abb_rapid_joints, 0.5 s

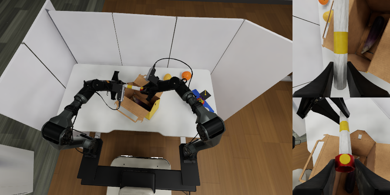R joints 27 88 -73 46 51 -63, 290 -4 297, 17 75 -64, 95 -29 -9, 29. L joints -16 77 -60 -31 41 108, 322 119 283, 47 -52 -71, -78 13 -61, 20. Camera -153 -38 1067, 46 2 -89, 5 -100 1
T_ROB_R: MoveAbsJ [27.0,88.0,-72.9,46.2,50.6,-63.2], vmax, fine, tool0;
T_ROB_R: g_MoveTo 28.9;
T_ROB_L: MoveAbsJ [-16.0,76.8,-60.0,-30.8,40.6,107.7], vmax, fine, tool0;
T_ROB_L: g_MoveTo 19.5;

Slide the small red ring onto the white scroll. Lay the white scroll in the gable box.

T_ROB_R: MoveAbsJ [28.2,88.8,-73.8,45.6,49.3,-62.5], vmax, fine, tool0;
T_ROB_R: g_MoveTo 17.2;
T_ROB_L: MoveAbsJ [-16.0,76.8,-60.0,-30.8,40.7,107.7], vmax, fine, tool0;
T_ROB_L: g_MoveTo 7.3;
